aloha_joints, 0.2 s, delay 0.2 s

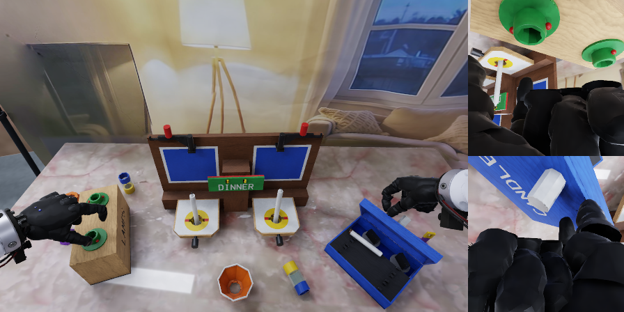R joints -80 -26 81 -91 -14 5 46, 459 -379 188, -10 73 -68, -77 38 52, 6, tips -7 -141 174, -8 -161 176, -18 -134 104, -4 -136 98, 14 -135 95. L joints 125 -31 -112 -105 38 -33 -5, 377 328 186, -10 -70 -71, 99 -14 0, 43, tips 0 127 198, 4 181 186, 1 131 108, 14 131 99, 30 132 94. Camera 84 -9 723, 71 2 -70, 3 -100 0
[2.184, -0.545, -1.957, -1.840, 0.657, -0.576, -0.087, 0.46, 0.000, 0.127, 0.198, 0.004, 0.181, 0.186, 0.001, 0.131, 0.108, 0.014, 0.131, 0.099, 0.030, 0.132, 0.094, -1.397, -0.456, 1.409, -1.584, -0.244, 0.089, 0.796, 0.07, -0.007, -0.141, 0.174, -0.008, -0.161, 0.176, -0.018, -0.134, 0.104, -0.004, -0.136, 0.098, 0.014, -0.135, 0.095]

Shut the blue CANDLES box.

[2.184, -0.545, -1.957, -1.840, 0.657, -0.576, -0.087, 0.49, 0.001, 0.127, 0.198, 0.004, 0.181, 0.186, 0.001, 0.131, 0.108, 0.014, 0.131, 0.099, 0.030, 0.132, 0.094, -1.588, -0.449, 1.450, -1.740, -0.244, 0.184, 0.695, 0.06, -0.007, -0.141, 0.174, -0.008, -0.161, 0.176, -0.018, -0.134, 0.104, -0.004, -0.136, 0.098, 0.014, -0.135, 0.095]
